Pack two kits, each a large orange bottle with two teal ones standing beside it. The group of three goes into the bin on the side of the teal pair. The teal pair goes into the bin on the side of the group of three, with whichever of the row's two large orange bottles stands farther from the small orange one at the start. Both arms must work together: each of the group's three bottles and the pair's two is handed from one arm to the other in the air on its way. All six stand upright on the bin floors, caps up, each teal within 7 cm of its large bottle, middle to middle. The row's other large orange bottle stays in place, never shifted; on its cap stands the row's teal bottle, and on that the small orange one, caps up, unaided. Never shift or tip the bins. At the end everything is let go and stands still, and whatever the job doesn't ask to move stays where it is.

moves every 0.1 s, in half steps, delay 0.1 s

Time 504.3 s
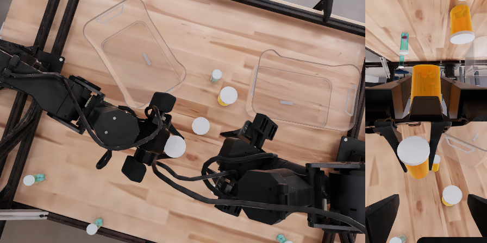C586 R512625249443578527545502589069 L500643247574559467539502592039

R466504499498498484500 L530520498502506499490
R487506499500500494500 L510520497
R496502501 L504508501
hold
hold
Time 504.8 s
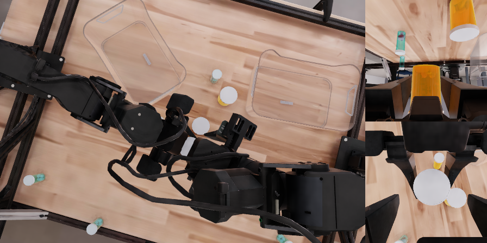C586 R507626248451584526545498589069 L506646247572559464543502590039

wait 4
R493512504
R485524506
R478534510
R476538509
R484530509
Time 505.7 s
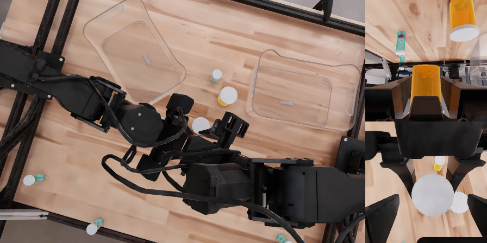C586 R503631250451583526545498589069 L506646247572559464543502590039

R489518505
R497506503
hold
hold
hold
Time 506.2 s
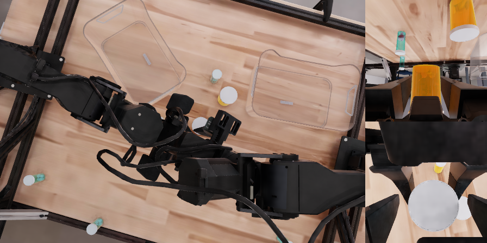C586 R502635251452584526545498589069 L506646247572559464543502590039

hold
R499500498500500500460
R500500500500500500460
R500500500500498500460
R500500500500500500460
R500500500500500500460
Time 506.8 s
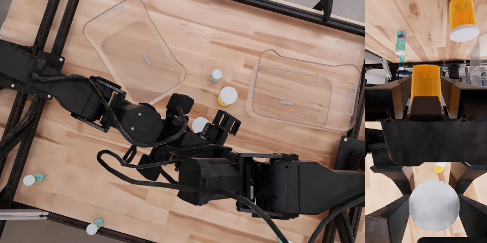C586 R502635251451584526544498590045 L506646247572559464543502590039

R500500500500500500460
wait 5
L500500500500500500521
L500498500500500500521
R509490495 L483500505500502500519
R520478490 L468500511
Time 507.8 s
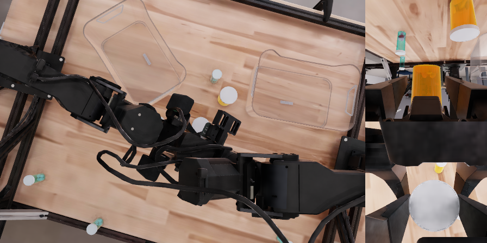C586 R502635251451584526544498590045 L506646247572559464543502590057

R551466496500496500490 L435510498500508500500
R576460503500492500490 L410518478498516499500
R599484532500482500490 L399526443498528499500
R611508554500474500490 L399528421497534497500
R617524567501470498490 L397528409497536497500
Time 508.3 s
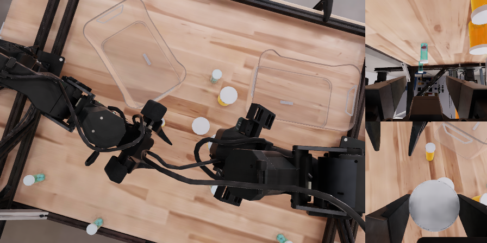C586 R519628254449583522537498593045 L487649240567558453556503583059

R614522565502468499490 L397528409497536497500
R614522565502470499490 L400528410497536497500
R615522567500470500490 L400528412497536497500
R615520567502470499490 L398530412497536497500
R617518567502470499490 L398530412497536497500
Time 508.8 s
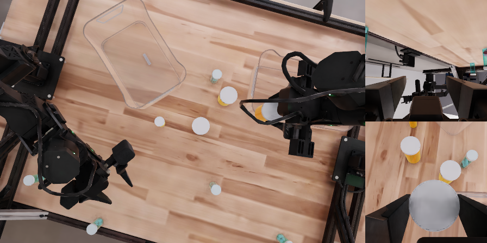C586 R547633271445583508512499599045 L462656217549555432580503560059

R596530554501474498490 L409526420498532499500
R579540544500478500490 L422520431498526499500
R544540525500486500490 L447514453498518499500
R522534510 L467508470498512499500
R502518501 L488504489
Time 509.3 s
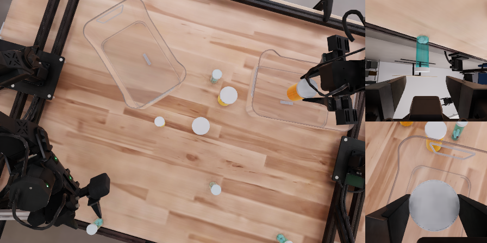C586 R566641282444583498493498600045 L443662201533552422591502540059

R501508502 L496500495
hold
hold
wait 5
R500516500 L503512495500500500488
R500534500 L504524491500500500488
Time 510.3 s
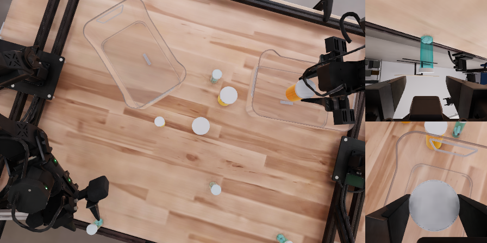C586 R566643282444583498494498600045 L442662199532552421592503539057

R500560500 L508540483500500500492
R500576500 L512550478
R498574501 L510550478
R500568500 L509544479
R500546500 L504532486
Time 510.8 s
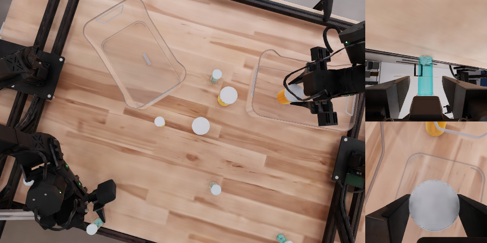C586 R566658282444583498493498600045 L444673195532552421592503539048

R500530500 L504520491
R501512502 L501508496
R500504500
hold
hold
